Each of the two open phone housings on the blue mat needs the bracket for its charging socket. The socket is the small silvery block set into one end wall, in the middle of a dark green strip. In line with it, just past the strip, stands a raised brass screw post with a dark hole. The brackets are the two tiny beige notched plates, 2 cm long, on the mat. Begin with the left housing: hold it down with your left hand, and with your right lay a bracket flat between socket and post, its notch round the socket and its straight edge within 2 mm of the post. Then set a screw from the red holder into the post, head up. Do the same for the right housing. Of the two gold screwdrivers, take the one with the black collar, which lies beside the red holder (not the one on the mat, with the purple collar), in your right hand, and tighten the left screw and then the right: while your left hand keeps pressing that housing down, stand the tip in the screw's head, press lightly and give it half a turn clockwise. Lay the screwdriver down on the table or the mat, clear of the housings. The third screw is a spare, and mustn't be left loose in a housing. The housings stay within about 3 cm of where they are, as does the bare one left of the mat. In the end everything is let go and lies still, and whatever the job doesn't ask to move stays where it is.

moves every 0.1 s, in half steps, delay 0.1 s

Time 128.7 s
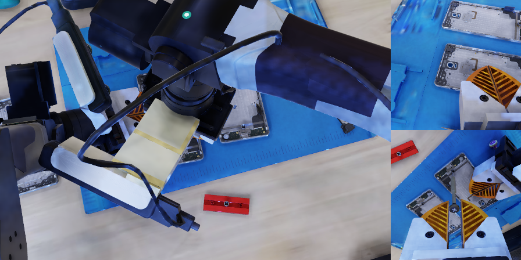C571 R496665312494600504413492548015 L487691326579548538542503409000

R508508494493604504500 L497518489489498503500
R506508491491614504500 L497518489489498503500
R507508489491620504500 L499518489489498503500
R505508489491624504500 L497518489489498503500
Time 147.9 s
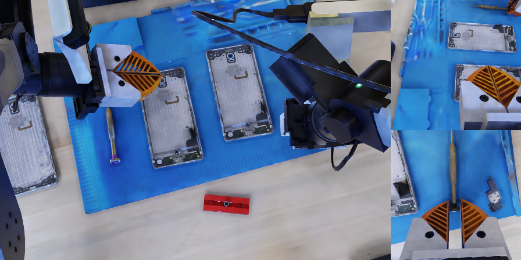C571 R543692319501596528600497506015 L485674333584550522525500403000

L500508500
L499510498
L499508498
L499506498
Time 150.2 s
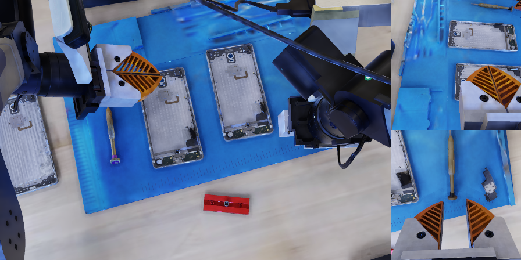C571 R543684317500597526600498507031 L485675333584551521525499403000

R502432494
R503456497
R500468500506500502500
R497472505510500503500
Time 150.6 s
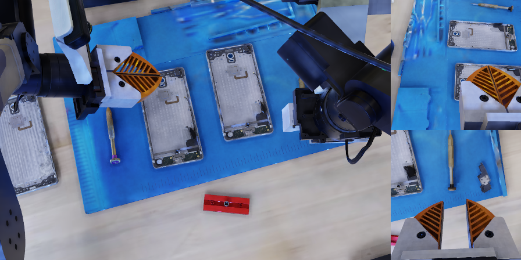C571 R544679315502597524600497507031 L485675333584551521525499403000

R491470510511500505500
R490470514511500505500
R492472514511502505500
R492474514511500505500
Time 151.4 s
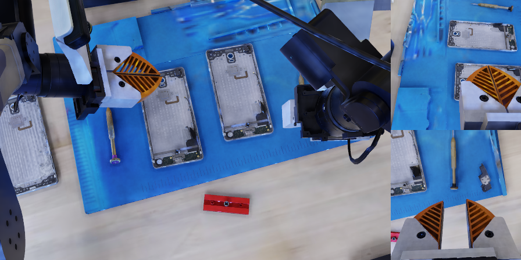C571 R543675316499596528600499507031 L485675333584551521525499403000

hold
hold
hold
hold
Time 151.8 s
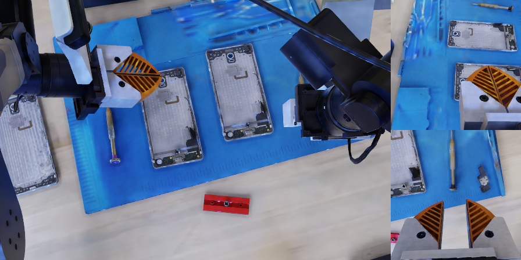C571 R543675316500596528600499506031 L485675333584551521525499403000

hold
hold
hold
hold
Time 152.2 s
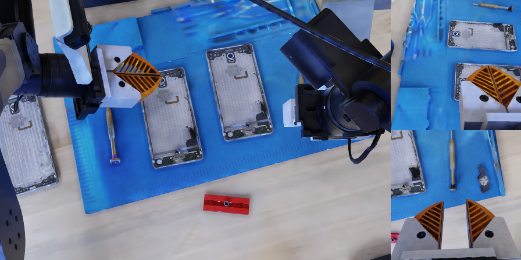C571 R543675316500596528600499506031 L485675333584551521525499403000

hold
hold
hold
hold
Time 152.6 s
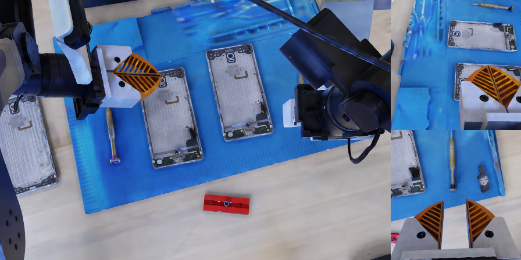C571 R543675316500596528600498506031 L485675333584551521525499403000

hold
hold
hold
hold
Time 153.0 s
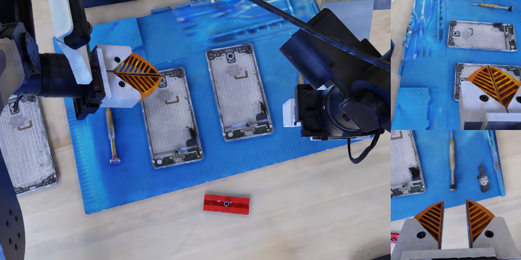C571 R543675316500596528600498506031 L485675333584551521525499403000

done
